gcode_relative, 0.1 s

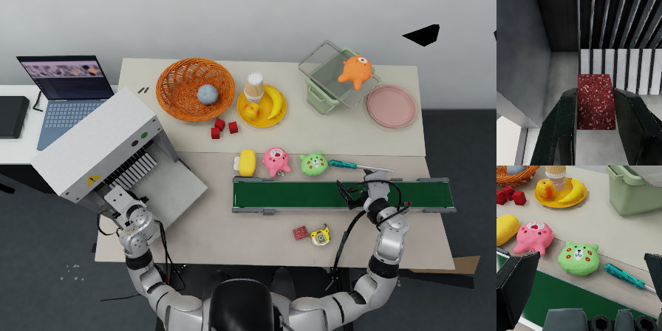R 351 -293 226, 84 34 -43, 38 -93 -1, 82. L 317 367 151, 58 63 -51, 73 -68 -1, 26. Camera 79 -5 1034, 36 0 -93, 0 -100 0

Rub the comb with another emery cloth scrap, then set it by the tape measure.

T2 G91 G1 X0.5 Y-1.9 Z-0.5 A0.0 B0.1 C-0.6 S0.0
